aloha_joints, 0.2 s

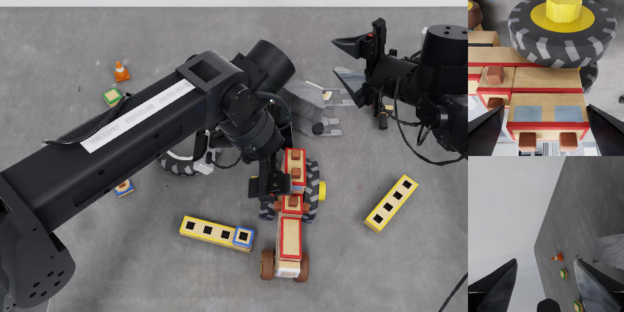R joints 4 102 70 7 -35 75, 496 -171 207, 71 62 -33, -25 -22 -94, 51. L joints -44 120 113 -61 22 -135, 308 -83 157, -3 -51 -86, 100 -6 0, 74. Camera -3 2 716, 51 0 -86, 1 -100 1
[-0.765, 2.099, 1.977, -1.071, 0.378, -2.351, 0.84, 0.066, 1.787, 1.226, 0.131, -0.612, 1.304, 0.58]

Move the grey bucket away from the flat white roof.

[-0.762, 2.090, 1.972, -1.062, 0.392, -2.350, 0.85, 0.066, 1.787, 1.226, 0.131, -0.612, 1.304, 0.59]
